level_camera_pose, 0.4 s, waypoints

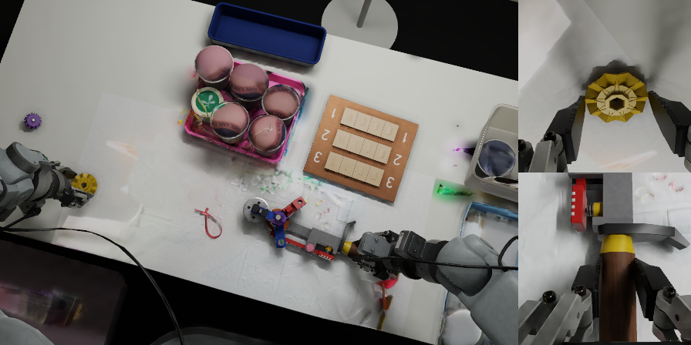R 193 1299 136, -46 87 19, 37 0 93, 28. L -369 1303 271, 20 97 17, -65 0 76, 53. Camera 1317, 0 97 22, 100 0 0
R548825284454587519537500593028 L408826318520597517435500576053

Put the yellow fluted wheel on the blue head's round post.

R548825284454587519537500593000 L409822317520597517436500576012
